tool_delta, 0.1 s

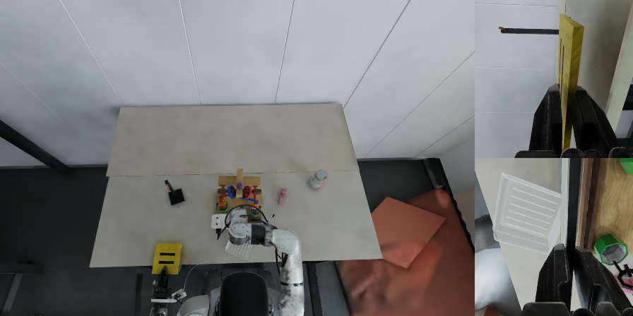R 12 959 185, 2 100 5, 3 -5 100, 5. L -268 1062 42, 2 2 100, 1 100 -2, 5. Camera 1104, 1 90 44, 100 -1 0

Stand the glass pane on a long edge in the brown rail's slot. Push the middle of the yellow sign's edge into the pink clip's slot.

R503520504494501500495 L500500500500500500495
